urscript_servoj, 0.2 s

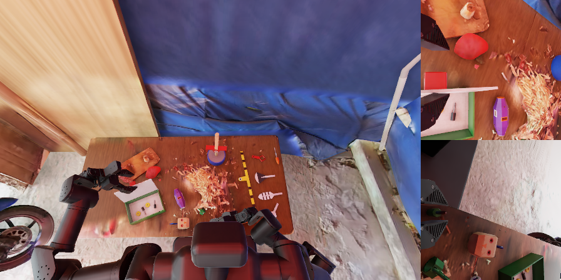R joints 14 -39 34 -143 21 34 74, 151 20 72, -22 67 -70, 95 32 0, 22. L joints 36 76 39 -108 21 28 -75, 376 418 169, 18 -43 -88, -92 -38 0, 66. Camera 64 8 1268, 45 1 -90, -1 -100 -1
servoj([0.2399, -0.6799, 0.5994, -2.4941, 0.3719, 0.6011, 1.2861]) # right
rq_move(202) # right
servoj([0.6369, 1.3224, 0.6740, -1.8815, 0.3681, 0.4917, -1.3005]) # left
rq_move(99) # left

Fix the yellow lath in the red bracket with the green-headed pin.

servoj([0.2353, -0.6709, 0.6180, -2.4784, 0.3829, 0.5967, 1.2782]) # right
rq_move(204) # right
